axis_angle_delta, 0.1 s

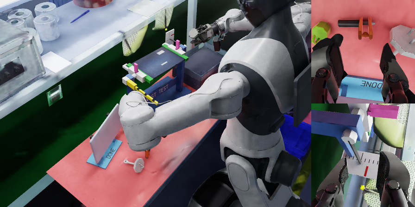R 457 -197 331, 44 86 -27, 12 24 96, 36. L 284 325 90, -14 -9 -99, -53 85 0, 44. Camera -311 890 1140, 49 -52 -69, -73 -69 0

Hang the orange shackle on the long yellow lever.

right position: -1.2 0.4 -0.5; rotation: -0.84 0.25 0.49 3.3; gripper: 3.6
left position: -0.5 -0.1 -1.1; rotation: -0.10 0.10 -0.99 0.4; gripper: 4.4
